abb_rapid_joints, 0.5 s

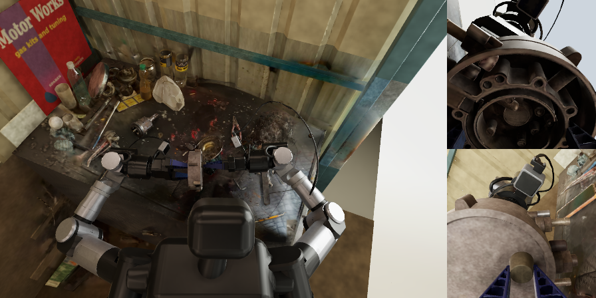R joints -54 -51 31 -91 -143 57 -113, 396 30 190, -1 100 0, 64 0 -77, 23. L joints -38 63 -17 -95 152 69 84, 358 77 208, -3 -100 0, -13 0 99, 89. Camera -133 -19 1097, 55 -2 -83, 0 -100 2
T_ROB_R: MoveAbsJ [-54.2,-51.2,31.2,-91.1,-143.4,56.6,-112.8], vmax, fine, tool0;
T_ROB_R: g_MoveTo 23.1;
T_ROB_L: MoveAbsJ [-37.9,62.9,-16.8,-95.0,152.3,68.6,84.1], vmax, fine, tool0;
T_ROB_L: g_MoveTo 89.3;

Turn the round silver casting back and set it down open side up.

T_ROB_R: MoveAbsJ [-54.3,-51.3,31.3,-91.4,-143.6,56.5,-112.6], vmax, fine, tool0;
T_ROB_R: g_MoveTo 42.0;
T_ROB_L: MoveAbsJ [-37.9,63.0,-17.1,-95.1,152.0,68.5,83.9], vmax, fine, tool0;
T_ROB_L: g_MoveTo 48.1;
